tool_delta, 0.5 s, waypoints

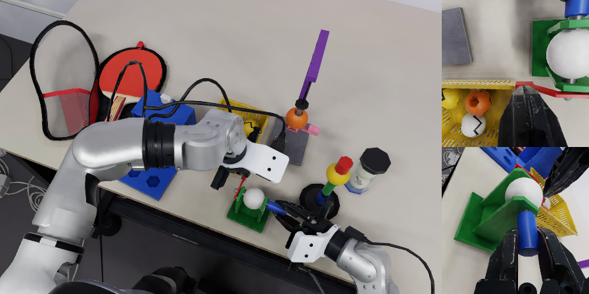R 107 613 205, -73 28 63, 29 -70 65, 16. L 47 597 271, 29 95 7, -41 19 -89, 0. Camera 687, 0 88 48, 100 0 0

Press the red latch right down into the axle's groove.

R500500500500500500484 L490518492501500500500
